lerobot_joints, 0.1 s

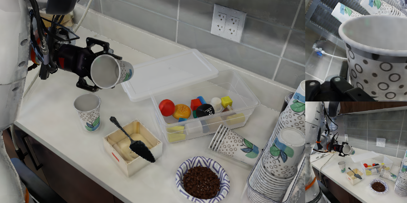R joints -14 26 63 -135 -74 62 33, 408 77 279, 32 -94 -9, -55 -11 -83, 76. Camera -32 -404 797, 56 45 -70, 63 -78 0
{"j1.pos": -14.3, "j2.pos": 25.5, "j3.pos": 63.3, "j4.pos": -134.7, "j5.pos": -73.6, "j6.pos": 62.0, "j7.pos": 33.3, "grip.pos": 86}

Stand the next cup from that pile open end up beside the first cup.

{"j1.pos": -1.3, "j2.pos": 38.3, "j3.pos": 59.8, "j4.pos": -122.0, "j5.pos": -64.2, "j6.pos": 53.9, "j7.pos": 21.6, "grip.pos": 86}
